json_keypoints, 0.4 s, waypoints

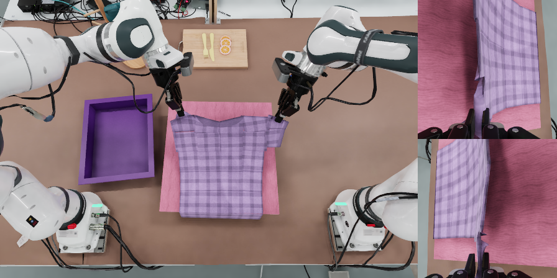R 275 -207 269, -51 35 -79, 84 -3 -55, 12. L 296 125 280, -53 -27 -80, -84 3 54, 11. Camera -87 23 1038, 35 1 -94, -1 -100 -1
{"right": {"points": [335.4, -248.6, 363.9, 261.5, -206.7, 277.8, 288.1, -207.5, 260.4]}, "left": {"points": [359.5, 157.2, 376.6, 282.8, 125.1, 288.7, 309.2, 124.2, 271.6]}}

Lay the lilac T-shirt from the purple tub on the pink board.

{"right": {"points": [389.4, -237.3, 284.9, 304.6, -200.7, 207.6, 319.3, -201.3, 193.8]}, "left": {"points": [415.3, 139.2, 303.9, 328.2, 111.3, 225.6, 342.8, 110.7, 212.0]}}
